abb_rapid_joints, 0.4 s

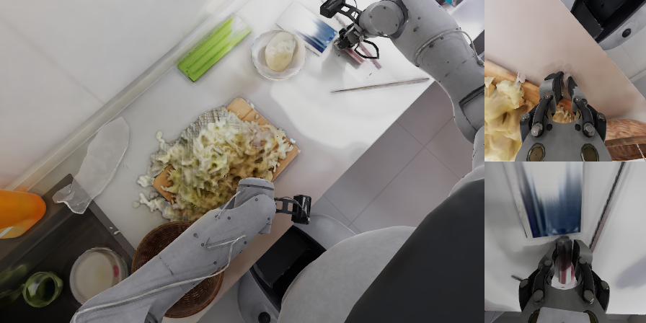R joints -68 -32 82 -69 -35 -14 64, 428 -564 210, 33 0 -94, 3 -100 0, 29. L joints 12 -78 16 -100 43 -44 -57, 226 -33 208, -11 -10 -99, -63 77 -1, 8. Camera 247 28 1064, 14 -14 -98, -69 -72 0
T_ROB_R: MoveAbsJ [-68.2,-32.5,81.8,-68.9,-34.6,-13.7,64.2], vmax, fine, tool0;
T_ROB_R: g_MoveTo 28.7;
T_ROB_L: MoveAbsJ [12.1,-78.1,16.0,-99.7,43.4,-44.3,-56.6], vmax, fine, tool0;
T_ROB_L: g_MoveTo 7.9;

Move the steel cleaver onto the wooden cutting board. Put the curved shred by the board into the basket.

T_ROB_R: MoveAbsJ [-71.2,-27.9,86.3,-76.0,-29.8,-11.0,69.9], vmax, fine, tool0;
T_ROB_R: g_MoveTo 0.0;
T_ROB_L: MoveAbsJ [7.4,-72.0,12.9,-108.2,33.7,-39.3,-61.6], vmax, fine, tool0;
T_ROB_L: g_MoveTo 0.0;
